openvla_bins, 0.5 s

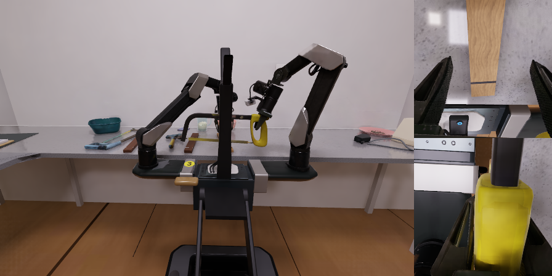R 236 -56 903, -39 87 29, 2 -31 95, 25. L 104 -53 1114, 14 94 32, 99 -16 5, 71. Camera 389, 0 -95 -31

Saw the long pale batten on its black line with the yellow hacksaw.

128 128 128 128 129 128 0 128 133 129 126 128 132 205
